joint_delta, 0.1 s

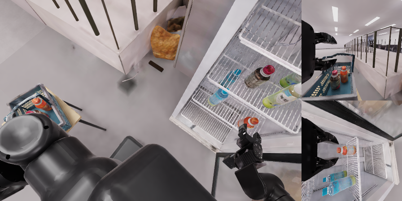R joints -69 -56 115 -103 84 17 48, 523 -264 158, 77 -6 -63, 7 100 -1, 55. L joints 98 17 12 -122 -1 20 73, -133 577 283, 34 93 -16, -5 -15 -99, 59. Camera 123 51 937, 24 20 -95, 64 -77 0

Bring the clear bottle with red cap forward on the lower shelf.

R503476509455519509522501 L500500500500500500500501
